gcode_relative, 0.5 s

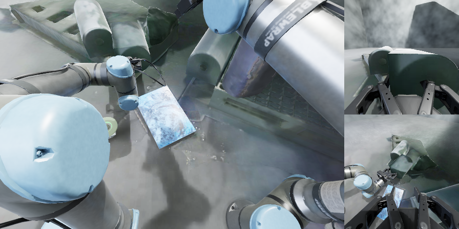R 581 -51 489, 44 49 -75, 74 -67 0, 58. L 701 213 209, 97 19 -11, 20 -98 0, 82. Camera 72 2 745, 49 -3 -87, -2 -100 2

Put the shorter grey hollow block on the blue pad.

T2 G91 G1 X-2.6 Y10.4 Z0.3 A0.1 B0.2 C-2.9 S81.8
